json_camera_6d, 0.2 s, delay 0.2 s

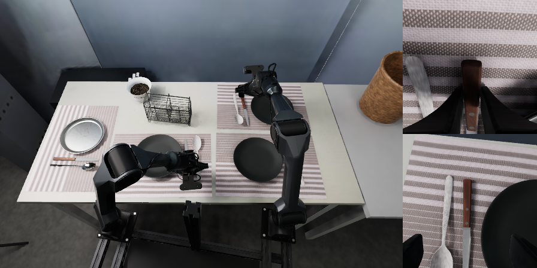R 221 -184 1081, -5 7 100, 100 -6 5, 80. L -59 154 1016, -6 28 96, -99 6 -8, 16. Camera 958, 0 -53 -85
{"right": {"position": [0.221, -0.184, 1.081], "rotation": [-0.066, -0.995, 0.072, 0.997, -0.062, 0.050], "gripper": 0.080}, "left": {"position": [-0.059, 0.154, 1.016], "rotation": [0.083, 0.958, -0.274, -0.995, 0.064, -0.077], "gripper": 0.016}}

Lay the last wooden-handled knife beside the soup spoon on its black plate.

{"right": {"position": [0.221, -0.184, 1.081], "rotation": [-0.066, -0.995, 0.072, 0.997, -0.062, 0.050], "gripper": 0.080}, "left": {"position": [-0.055, 0.139, 0.994], "rotation": [0.068, 0.962, -0.264, -0.997, 0.056, -0.054], "gripper": 0.026}}
